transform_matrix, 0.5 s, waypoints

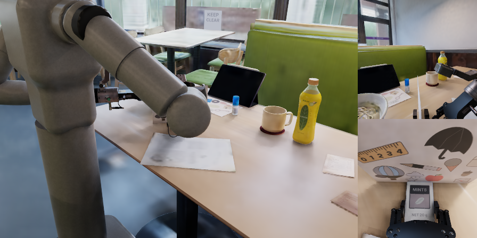R 393 -75 17, 39 60 -69, 84 -55 0, 58. L 350 26 130, 84 -55 1, -55 -84 0, 15. Camera -290 -893 511, 58 70 -40, 77 -64 0
right matrix: 0.379 0.837 0.395 0.393 0.581 -0.547 0.602 -0.075 0.720 0.001 -0.694 0.017; gripper: 0.058
left matrix: -0.008 -0.548 0.836 0.350 0.007 -0.836 -0.548 0.026 1.000 0.002 0.011 0.130; gripper: 0.015

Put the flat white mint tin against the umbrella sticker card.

right matrix: 0.378 0.838 0.393 0.390 0.579 -0.545 0.606 -0.080 0.722 -0.002 -0.692 0.027; gripper: 0.071
left matrix: 0.004 -0.553 0.833 0.341 0.000 -0.833 -0.553 0.033 1.000 0.002 -0.003 0.130; gripper: 0.040
